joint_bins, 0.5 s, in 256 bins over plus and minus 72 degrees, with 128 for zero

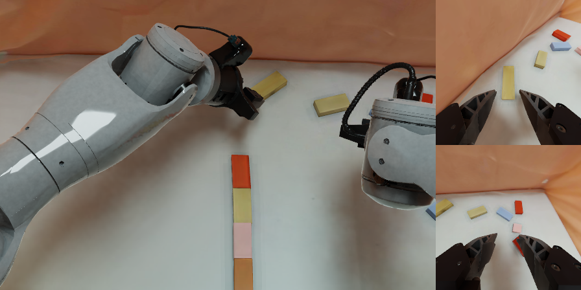R joints 10 -39 -32 -113 137 2 -68, 474 -241 107, 52 -26 -81, -25 -96 15, 42. L joints 31 -71 -20 -62 -49 42 -12, 595 -27 43, 43 -48 -77, -75 -66 0, 43. Camera 94 0 793, 46 2 -89, 5 -100 0

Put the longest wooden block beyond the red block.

128 128 128 128 128 128 128 142 126 116 132 148 131 120 124 143
